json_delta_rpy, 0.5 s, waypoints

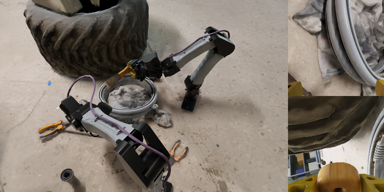R 351 -219 184, 93 -19 -31, -30 10 -95, 35. L 337 94 160, 13 -65 -75, -28 -75 60, 69. Camera 8 420 799, 25 -60 -76, -92 -38 0

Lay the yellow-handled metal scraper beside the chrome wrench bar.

{"right": {"position": {"x": 0.1, "y": 0.1, "z": 0.0}, "grip": 0.00}, "left": {"position": {"x": 5.0, "y": -127.9, "z": 32.1}, "rotation": {"roll": -22.6, "pitch": 9.8, "yaw": 30.3}, "grip": 0.74}}
